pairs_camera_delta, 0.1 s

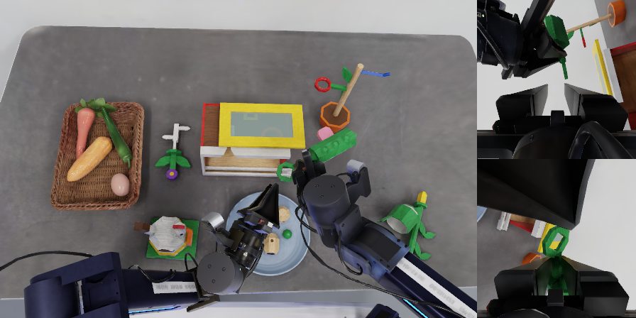R 121 15 719, -17 -53 83, -29 -78 -56, 13. L 62 60 688, 45 -85 27, -27 15 95, 22. Camera 865, 4 -43 -90

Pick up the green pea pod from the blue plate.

R: position x=-8 y=-9 z=-15 rotation rx=+4.6 ry=-8.4 rz=+11.9 grip=-13 | L: position x=-3 y=+1 z=-7 rotation rx=+1.5 ry=+0.7 rz=-2.4 grip=+1
